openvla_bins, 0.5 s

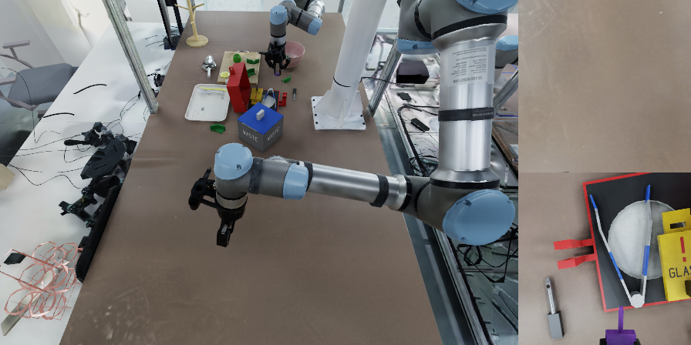R 100 -540 1456, 5 55 84, -96 -21 19, 25. L -85 165 781, -11 62 78, 24 -74 62, 87. Camera 1005, 0 -58 -81

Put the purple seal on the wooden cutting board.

139 115 127 131 150 151 0 128 128 128 128 128 128 254
